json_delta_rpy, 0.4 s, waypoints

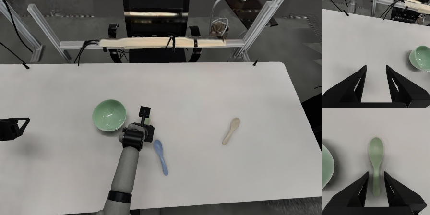R 514 -154 21, 39 -5 -92, -18 -98 -3, 39. L 517 299 165, 67 -12 -73, 1 -99 17, 49. Base. Camera 310 -203 772, 39 -4 -92, -3 -100 4

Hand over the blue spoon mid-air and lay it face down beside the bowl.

{"right": {"position": {"x": -1.1, "y": -3.8, "z": 52.6}, "rotation": {"roll": 0.2, "pitch": -2.1, "yaw": 3.3}, "grip": 0.45}, "left": {"position": {"x": 0.1, "y": 0.2, "z": 0.1}, "rotation": {"roll": 0.0, "pitch": -0.1, "yaw": 0.0}}, "base": {"forward": 0.0, "left": 0.0, "turn_left": 0.1}}
